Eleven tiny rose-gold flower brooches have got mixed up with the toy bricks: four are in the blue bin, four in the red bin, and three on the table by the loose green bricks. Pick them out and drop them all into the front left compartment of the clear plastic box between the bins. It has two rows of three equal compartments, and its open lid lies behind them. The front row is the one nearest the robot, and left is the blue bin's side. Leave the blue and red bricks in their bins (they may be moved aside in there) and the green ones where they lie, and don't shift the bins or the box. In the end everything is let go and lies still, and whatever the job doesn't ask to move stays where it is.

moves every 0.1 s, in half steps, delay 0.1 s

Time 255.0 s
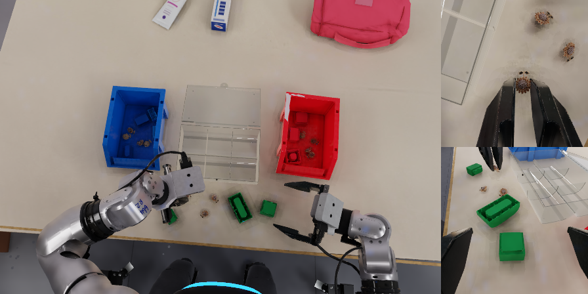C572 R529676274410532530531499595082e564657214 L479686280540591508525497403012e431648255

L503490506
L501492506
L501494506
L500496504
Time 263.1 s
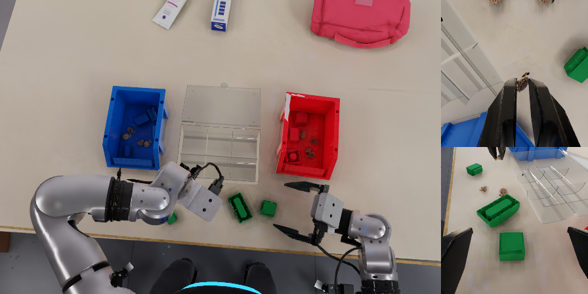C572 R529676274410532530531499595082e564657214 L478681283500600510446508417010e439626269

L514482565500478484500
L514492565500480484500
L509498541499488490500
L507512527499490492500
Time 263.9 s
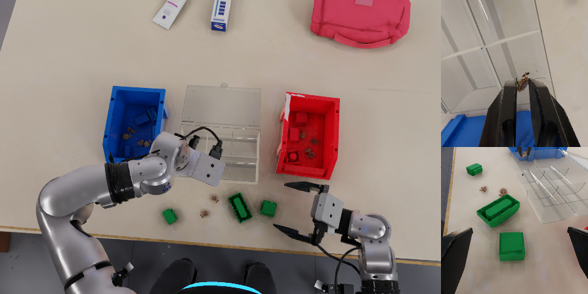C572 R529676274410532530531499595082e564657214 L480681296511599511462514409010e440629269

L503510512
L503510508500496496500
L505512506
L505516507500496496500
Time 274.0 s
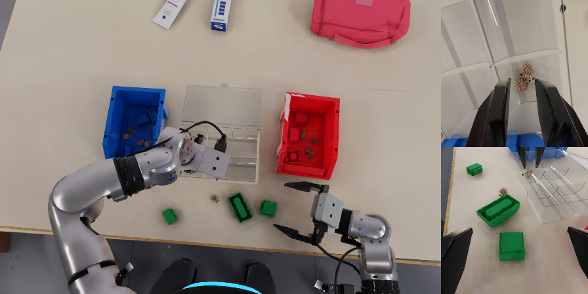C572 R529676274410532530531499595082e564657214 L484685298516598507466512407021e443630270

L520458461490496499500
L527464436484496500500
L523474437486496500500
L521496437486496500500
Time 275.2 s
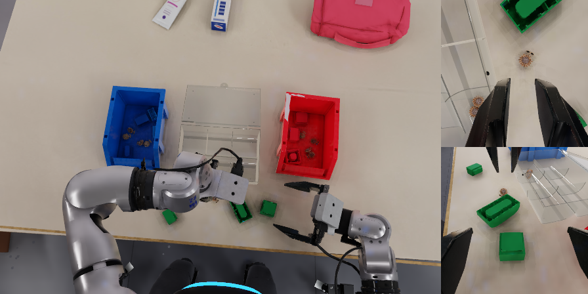C572 R529676274410532530531499595082e564657214 L493682281517599496472501404021e448632272

L503520490
L503522492
L503520490
L501514494
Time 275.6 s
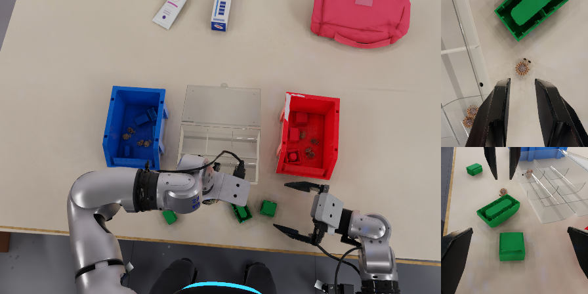C572 R529676274410532530531499595082e564657214 L494684280517598495473499404021e449634272

L499508494
L497506494
L497506494
L497506494
L497506494
L499504494
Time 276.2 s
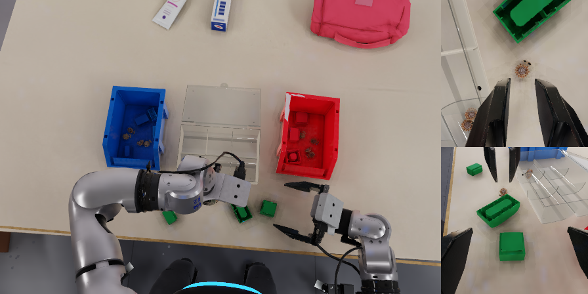C572 R529676274410532530531499595082e564657214 L494685280517598494473499404021e449635272

L500504496
hold
hold
hold
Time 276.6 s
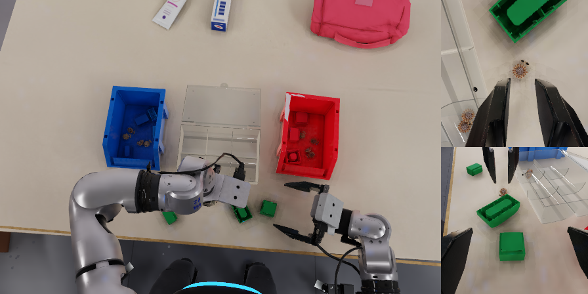C572 R529676274410532530531499595082e564657214 L493686279516599494473498404021e449635272

hold
L504514500
L506528499
L502532504
L499526506
L498518504
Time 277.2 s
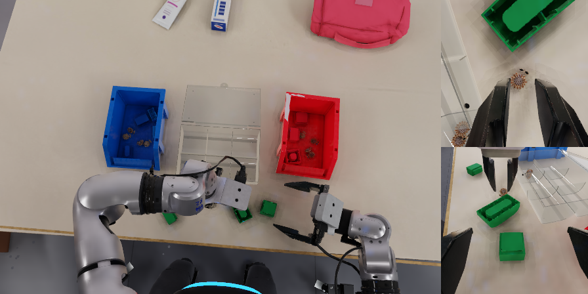C572 R529676274410532530531499595082e564657214 L494690279516598493472498404021e450638271

L500512502
L500506502500498500486
L500506502498498500486
L498506496496498502493
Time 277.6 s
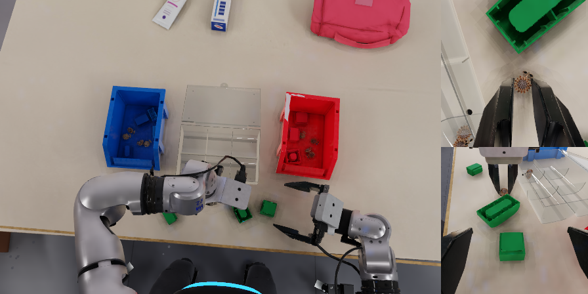C572 R529676274410532530531499595082e564657214 L494691280517598495472500404015e450638271

L497506494496498502494
L497506494498500502494
L498496496
L498486496
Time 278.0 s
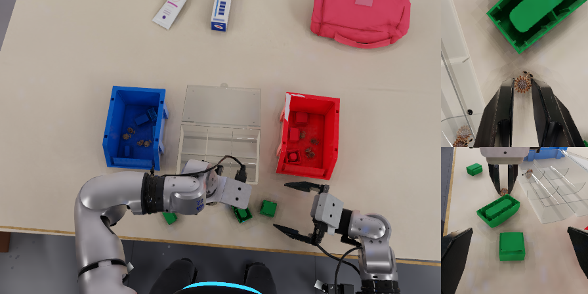C572 R529676274410532530531499595082e564657214 L494691280516599495472499404015e450638271

L498470496
L498458496
L500468498
L500484496
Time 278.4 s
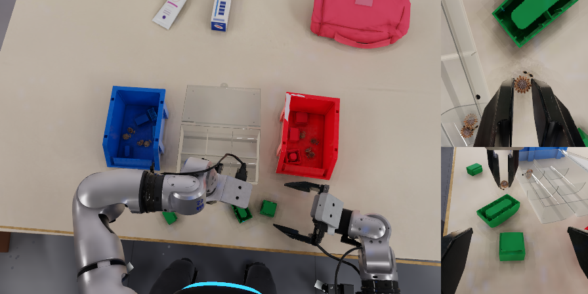C572 R529676274410532530531499595082e564657214 L494687280515599496472500404015e450636272

L500494498
L500496498
hold
hold
hold
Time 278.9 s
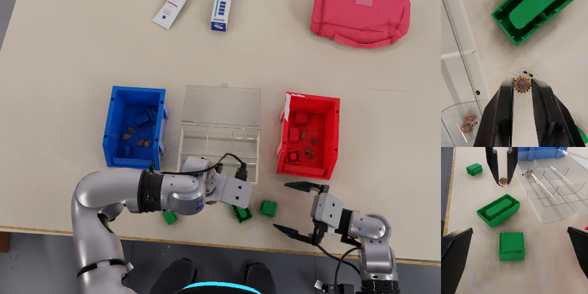C572 R529676274410532530531499595082e564657214 L494686279516599495472499404015e450635272

hold
hold
hold
R506500513499500494460 L494482505498498498490
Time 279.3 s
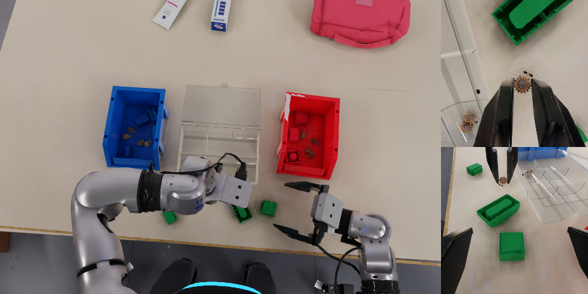C572 R529676274410532530531499595082e564657214 L494685279516599495473499404015e450634272

R511500525496500486460 L487464510
R521502540493500477460 L479458531500496498490
R526506547491502471479 L475460547500494496490
R525506541493502475491 L479472549498494496490
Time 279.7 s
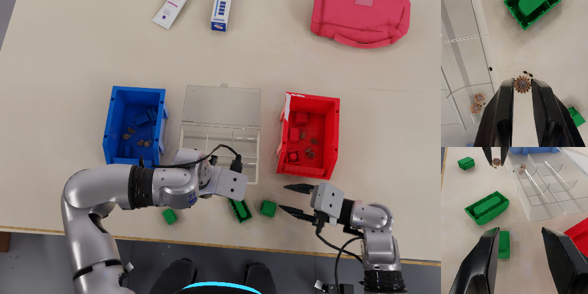C572 R531675279413540529530497595033e565655219 L491679283517598495474499403015e447630272

R525508541491504473500 L476496555500492498490
R528506547490504469500e512464551 L471518562500492500490
R527504545490504469500e510462551 L469524564502492500490
R532508549488504465500 L469538544
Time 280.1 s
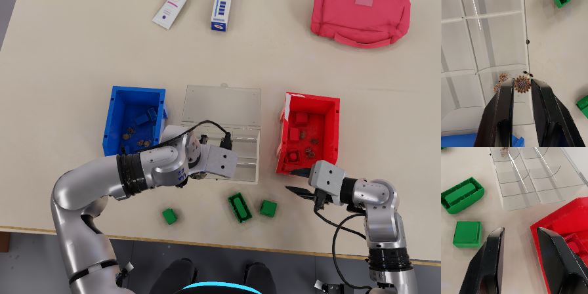C572 R534674287421555528530495595028e567650228 L487678292519598495479499402014e445628271

R535508556489506461500 L471548528500496502490
R542508564489506453500 L482536514
R541516560486508451500 L491516511
R539524556486508451500 L496506504502500500514
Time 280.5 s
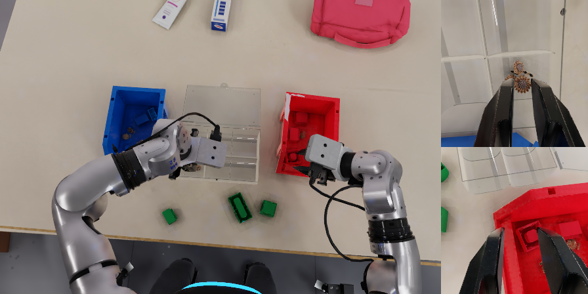C572 R539673298437573526530492595028e565644239 L483684296519598494482497402014e444631271

R540530554488510451500 L496504502500500500507
R538532548491508455500 L496504502
R535530540491508459500 L496502504
R530524533494506466500e470474538 L498502502
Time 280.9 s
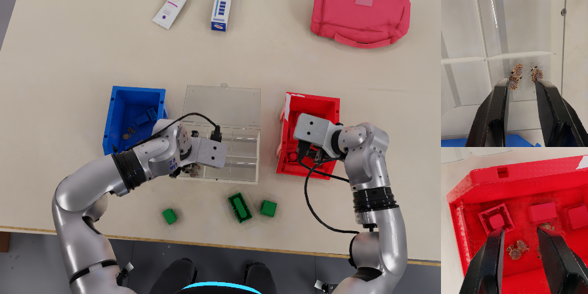C572 R543678307459588522531490595028e559639250 L483685296519598494481498402022e444631271

R525516527497506470500e473476531
R521512522497504474500
R514510518497504478500
R516504520500504480500
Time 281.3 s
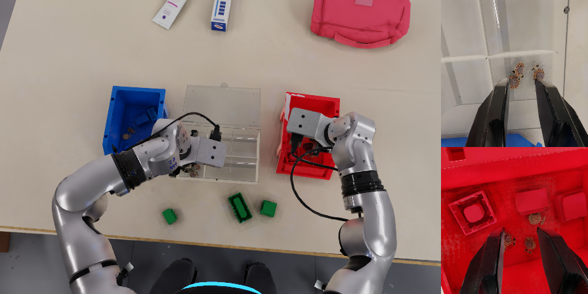C572 R546682311474594520531489594028e555637255 L483685297519598494481498402022e444631271

R514500518500502484500
R514500518500502482500
R514500518502502480500
R514500517502502482500
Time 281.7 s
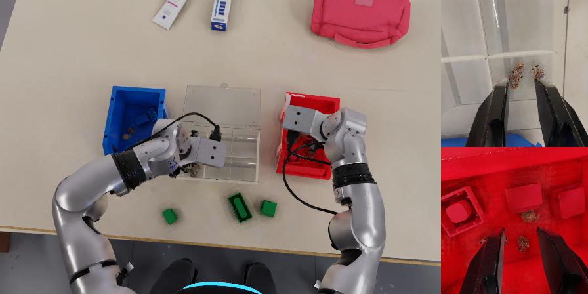C572 R547684313482597518531488594028e551636258 L483685297519598494481498402022e444631271

R512494513503502488500
R509490511503502492500
R505488509503500494500
R505488509
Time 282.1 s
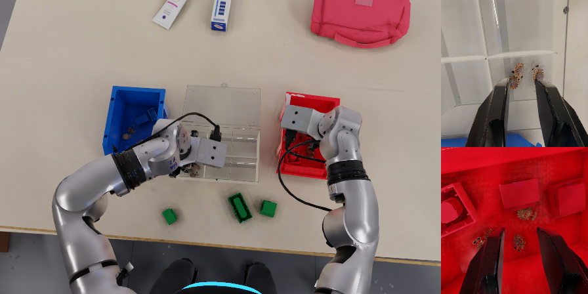C572 R548685313487598518531487594028e548636260 L483685297519598494481498402022e444631271

R503488510
R503488510
R503492506
R502494504
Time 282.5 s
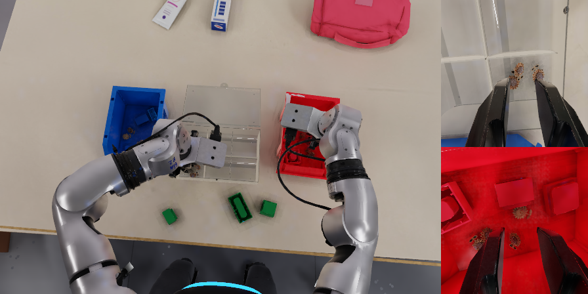C572 R549684314489598519531486594028e548635260 L483685297519598494481498402022e444631271

R500496502
hold
hold
hold
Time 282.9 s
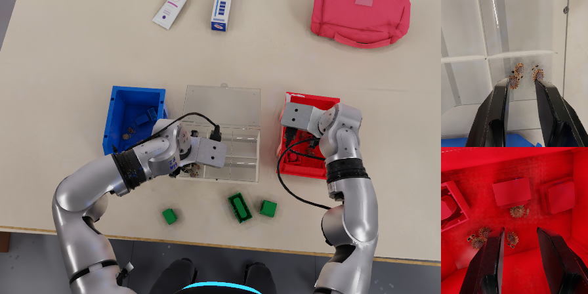C572 R549683315489598519531485594028e548635260 L483685297519598494481498402022e444631271

R496508502501508506500 L493492505
R493514505503514510500 L487486508
R491520507506520513500 L476470515500498500500
R489522507506522515500 L468458522
R490524503503516512500 L459448525500496500500
